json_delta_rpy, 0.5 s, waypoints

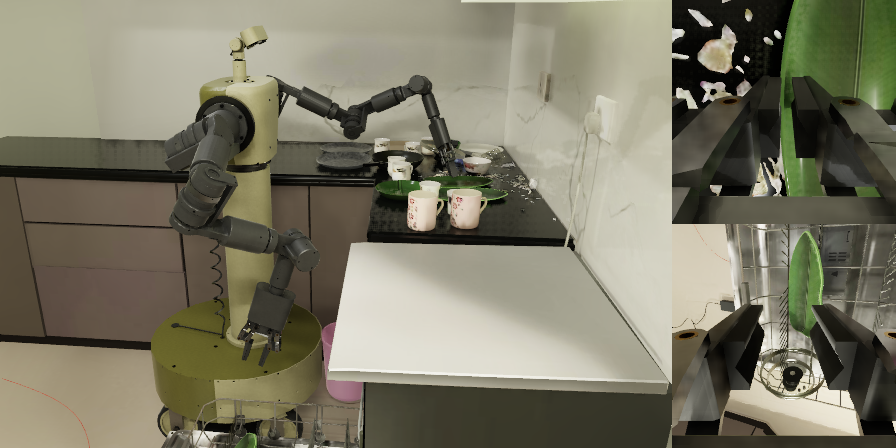R 137 -513 602, -32 0 -95, 95 0 -32, 31. L 682 348 865, 34 -36 -87, 18 -88 43, 7. Camera 480 -1775 1431, -10 93 -34, 99 11 0

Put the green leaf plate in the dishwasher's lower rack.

{"right": {"position": {"x": 2.8, "y": -3.9, "z": 26.1}, "rotation": {"roll": -0.1, "pitch": 0.3, "yaw": -0.1}, "grip": 0.41}, "left": {"position": {"x": -0.3, "y": 0.0, "z": 0.0}, "rotation": {"roll": 0.1, "pitch": 0.0, "yaw": -0.4}, "grip": 0.00}}
